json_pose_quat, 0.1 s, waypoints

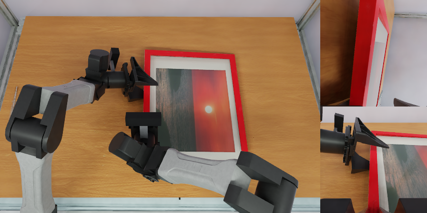R 292 38 53, 88 1 -47, 1 -100 0, 18. L 421 23 57, 20 -92 -33, 12 -31 94, 74. Camera 18 5 843, 40 -1 -92, 0 -100 2
{"right": {"position": [0.292, 0.038, 0.053], "rotation": [0.004, -0.857, -0.002, -0.515], "gripper": 0.018}, "left": {"position": [0.421, 0.023, 0.057], "rotation": [0.577, 0.807, 0.110, 0.048], "gripper": 0.074}}

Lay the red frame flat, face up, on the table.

{"right": {"position": [0.289, 0.041, 0.053], "rotation": [0.016, -0.859, -0.008, -0.511], "gripper": 0.000}, "left": {"position": [0.422, 0.024, 0.056], "rotation": [0.575, 0.809, 0.108, 0.055]}}
